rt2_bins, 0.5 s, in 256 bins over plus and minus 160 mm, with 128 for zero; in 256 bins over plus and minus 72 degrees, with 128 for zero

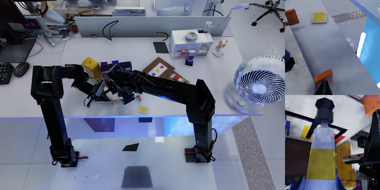R 334 90 127, 54 34 -77, -53 85 0, 34. L 285 143 36, -34 -82 -46, -92 38 0, 0. Camera -121 -16 832, 48 -2 -88, -3 -100 1

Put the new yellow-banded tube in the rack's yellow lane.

0 124 126 116 133 119 128 185 128 128 128 128 128 128 255
